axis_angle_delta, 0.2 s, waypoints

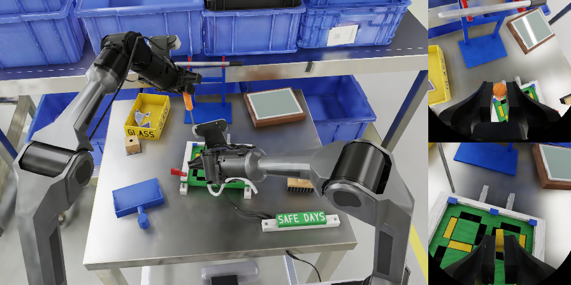R 363 -35 63, 70 -10 -70, 5 -98 19, 9. L 469 48 191, 40 -45 -80, -44 -86 26, 16. Camera -196 19 736, 67 -4 -75, -7 -100 -2

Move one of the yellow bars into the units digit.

right position: 0.0 0.0 -1.1; rotation: -0.66 -0.01 -0.75 0.7; gripper: 0.0
left position: 0.0 0.0 0.0; gripper: 0.0
